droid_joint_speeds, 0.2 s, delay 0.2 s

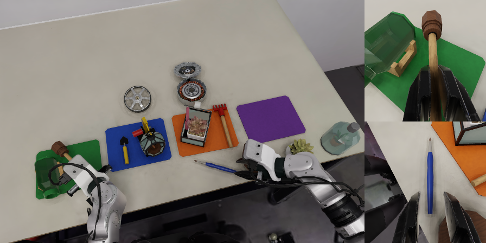R joints -7 -52 9 -15 21 31 52, 262 -135 43, 37 67 -64, 88 -47 0, 29. L joints -12 22 -2 -3 -43 25 50, 350 284 42, 72 55 -43, 61 -79 1, 9. Camera 68 60 712, 47 -10 -88, -20 -98 0

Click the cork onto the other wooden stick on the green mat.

[0.00, 0.00, 0.00, 0.00, 0.00, 0.00, 0.00, 0.66, 0.00, -0.05, -0.03, 0.19, 0.08, -0.16, -0.11, 1.00]
